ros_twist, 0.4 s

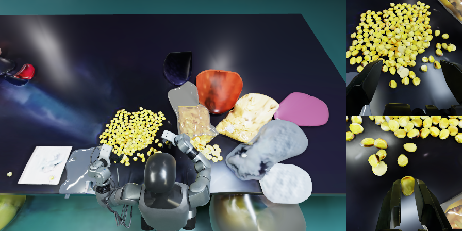R 330 16 72, 20 55 -81, 94 -34 0, 16. L 222 288 171, 76 -28 -59, -34 -94 1, 82. Camera -124 -47 1127, 53 3 -85, 5 -100 -1

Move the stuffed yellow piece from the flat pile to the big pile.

right_twist: {linear: {x: 0.007, y: 0.160, z: -0.070}, angular: {x: 0.03, y: 0.06, z: 0.06}}
right_gripper: {position: 0.000}
left_twist: {linear: {x: 0.000, y: 0.000, z: 0.000}, angular: {x: 0.00, y: 0.00, z: 0.00}}
left_gripper: {position: 0.082}
